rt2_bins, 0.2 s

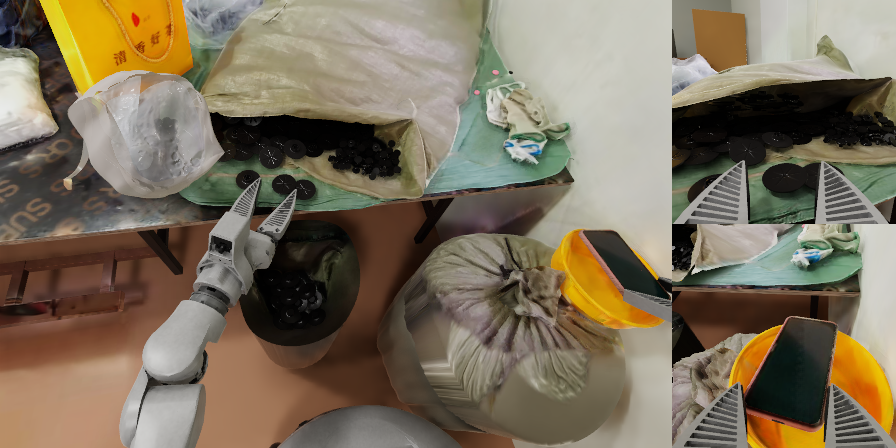R 455 -424 108, 66 21 -72, 21 -97 -9, 76. L 722 183 37, 90 -39 -19, -40 -92 0, 63. Camera 340 158 601, 47 -14 -87, -10 -99 10

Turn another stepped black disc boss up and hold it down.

0 123 125 129 130 129 131 128 128 128 128 128 128 128 120
